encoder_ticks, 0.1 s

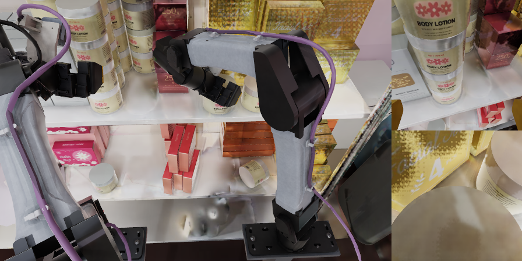R joints 39 108 88 -64 47 80, 364 -80 60, 52 -53 -67, -70 -71 2, 90. L joints 30 46 61 -48 39 23, 246 241 219, 88 -22 -42, -25 -97 -1, 92. Camera -245 8 567, 67 -2 -75, -4 -100 0
2488,3273,3049,1317,2586,2959,90,2388,2566,2737,1497,2493,2308,92

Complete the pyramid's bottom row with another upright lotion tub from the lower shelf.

2488,3273,3055,1322,2587,2960,75,2388,2566,2737,1497,2493,2308,93
